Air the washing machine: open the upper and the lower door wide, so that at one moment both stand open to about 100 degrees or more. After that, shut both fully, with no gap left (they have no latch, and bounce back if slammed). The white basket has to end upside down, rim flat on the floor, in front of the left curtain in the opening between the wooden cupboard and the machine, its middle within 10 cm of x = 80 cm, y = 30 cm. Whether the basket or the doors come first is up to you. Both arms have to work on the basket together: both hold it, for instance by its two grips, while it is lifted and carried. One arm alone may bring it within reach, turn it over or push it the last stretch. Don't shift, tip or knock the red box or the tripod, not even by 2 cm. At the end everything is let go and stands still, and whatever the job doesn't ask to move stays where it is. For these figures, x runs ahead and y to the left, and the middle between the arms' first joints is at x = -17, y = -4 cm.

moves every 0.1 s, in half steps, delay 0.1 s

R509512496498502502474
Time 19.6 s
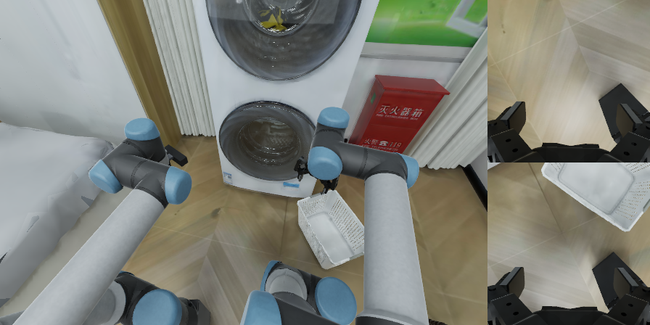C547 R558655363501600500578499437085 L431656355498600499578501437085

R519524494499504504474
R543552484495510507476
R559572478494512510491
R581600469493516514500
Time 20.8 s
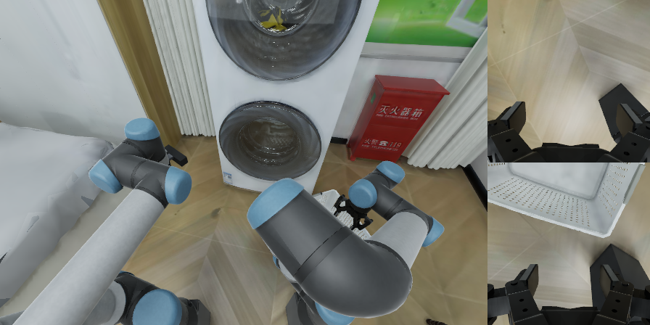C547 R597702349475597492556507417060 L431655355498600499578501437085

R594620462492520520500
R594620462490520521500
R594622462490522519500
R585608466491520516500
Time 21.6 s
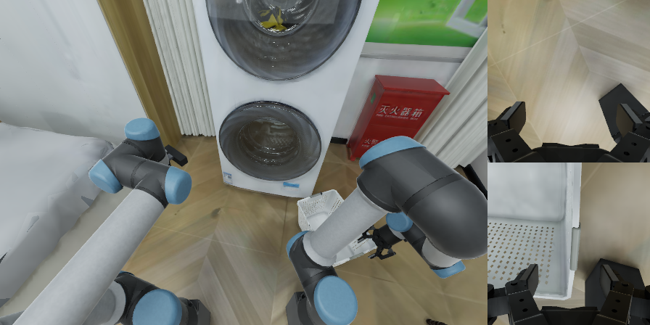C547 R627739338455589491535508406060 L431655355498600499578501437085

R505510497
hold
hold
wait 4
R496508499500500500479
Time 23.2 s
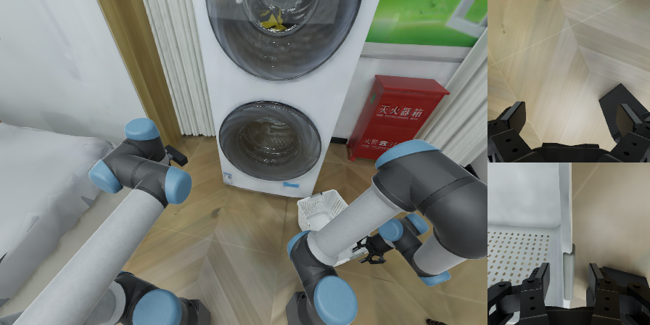C547 R623754336453588491533508406038 L431655355498600499578501437085

R487524499
R494510499
R496506501
hold
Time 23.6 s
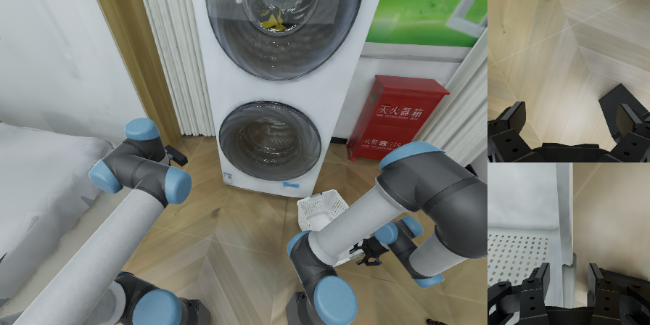C547 R622758336453588491533508406038 L431655355498600499578501437085

hold
R498500500500500500462 L513508501498498500474
R498500500500500500462 L526518504496498501474
R498500500500500500464 L556538510492496502476
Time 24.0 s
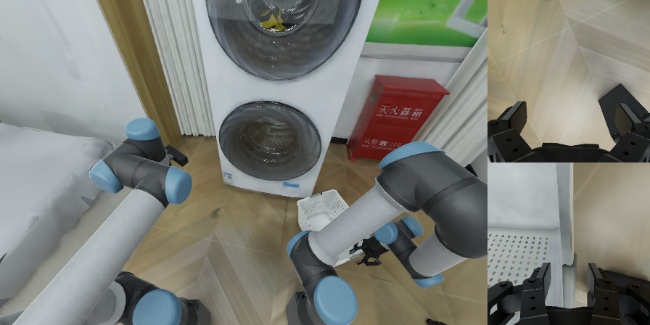C547 R621758336453588491533508406029 L432656355498600499578501437076

R500500500500500500479 L575554514490494502491
R500500500500500500488 L604574517487490505500
R500500500500500500488 L617584518487490505500
R503498497500496500488 L627592518485488506500
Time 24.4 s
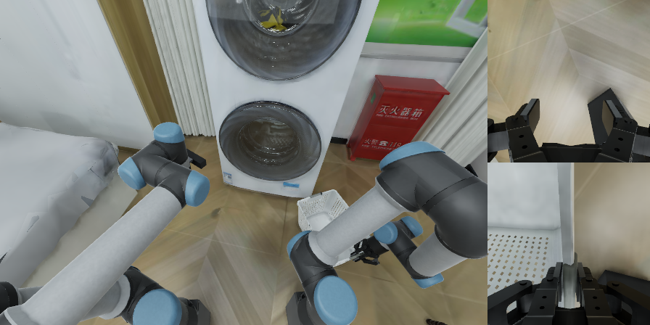C547 R621758336453588491533508406012 L447666358496600493581499441060

R507496494500492500490 L625590518485488506500
R518494488500484500490 L625590518483488506500
R525492484500476500490 L625590518485490506500
R535492484500468500490 L626588520484490504500
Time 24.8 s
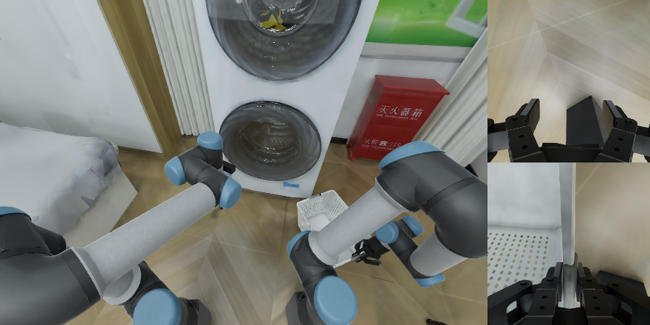C547 R623757335454588488539508408012 L470682362493598483585497447060

R536494486500464500490 L626588520484488504500
R536496488500462500490 L626586522484488504500
R535498490500460500490 L628586520485488506500
R534500496500460500490 L628586522485490506500
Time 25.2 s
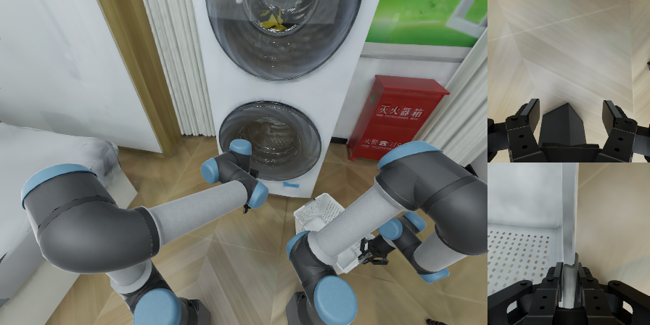C547 R629756332457588479558508419012 L492698365493596473588494454060

R531500501500460500490 L628586522485488506500
R528500508500462500490 L628588522485488506500
R525500513498462500490 L628586520485488506500
R523500519498462500490 L628588520484490504500
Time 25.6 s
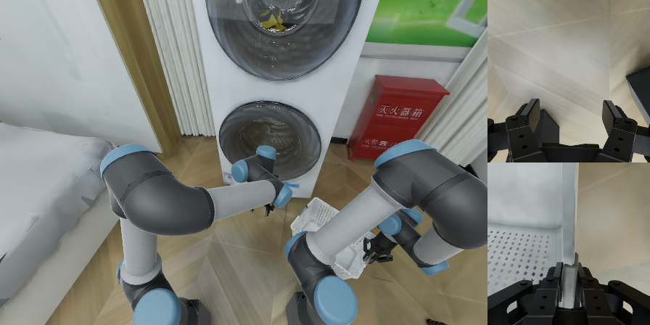C547 R635756333464588469576509435012 L515713369492593464592493461060

R520500524500460500490 L626588520484490504500
R516500527500460500490 L626588520485488506500
R515502529500460500490 L628588520485488506500
R511504530500464498490 L615580517487490505500
